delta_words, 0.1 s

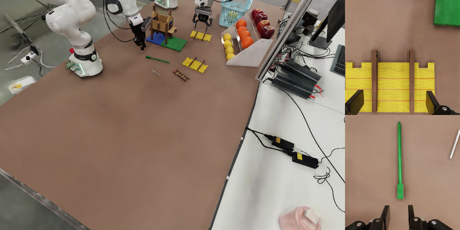R -150 781 1111, 25 96 -8, -29 -1 -96, 28. L 277 807 1414, -7 98 -18, -94 0 33, 89. Camera 862, 5 82 58, 100 -6 0

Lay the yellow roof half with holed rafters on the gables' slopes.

R right 0 tipaway 0 L right 2 down 22 near 12 tipnear 1 open 1
